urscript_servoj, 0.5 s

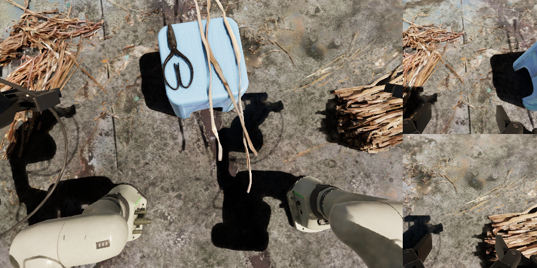R joints -5 -62 -8 -162 -2 125 -10, 345 -445 385, 45 1 -89, 0 -100 -1, 88. L joints 6 -63 5 -161 0 126 8, 351 436 404, 49 -1 -87, -1 -100 1, 88. Camera 211 82 861, 7 -3 -100, -4 -100 3
servoj([-0.0806, -1.0875, -0.1376, -2.8239, -0.0274, 2.1900, -0.1770]) # right
rq_move(1) # right
servoj([0.0968, -1.0996, 0.0854, -2.8064, 0.0009, 2.2054, 0.1469]) # left
rq_move(0) # left

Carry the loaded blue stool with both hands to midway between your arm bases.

servoj([0.0261, -1.0788, -0.1518, -2.8986, 0.0091, 2.2862, -0.2561]) # right
servoj([-0.0549, -1.0041, 0.2401, -2.8995, -0.0409, 2.4408, 0.3662]) # left
